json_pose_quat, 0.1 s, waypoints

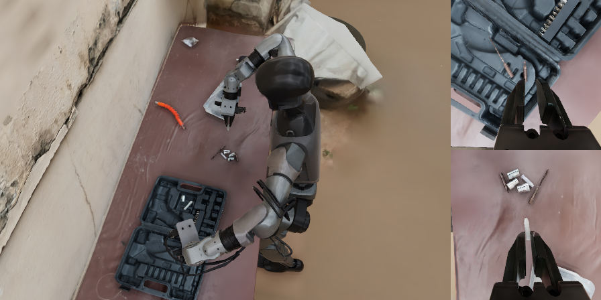R 211 -151 66, -2 44 -90, 100 1 -2, 6. L 226 350 71, 18 -32 -93, -86 -51 1, 14. Camera 73 674 1119, 10 -55 -83, -98 -19 1
{"right": {"position": [0.211, -0.151, 0.066], "rotation": [0.169, -0.687, -0.691, -0.152], "gripper": 0.006}, "left": {"position": [0.226, 0.350, 0.071], "rotation": [0.096, 0.854, -0.487, 0.158], "gripper": 0.014}}

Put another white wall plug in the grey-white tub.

{"right": {"position": [0.232, -0.191, 0.069], "rotation": [0.141, -0.706, -0.681, -0.137], "gripper": 0.000}, "left": {"position": [0.226, 0.318, 0.070], "rotation": [0.100, 0.839, -0.512, 0.155], "gripper": 0.013}}
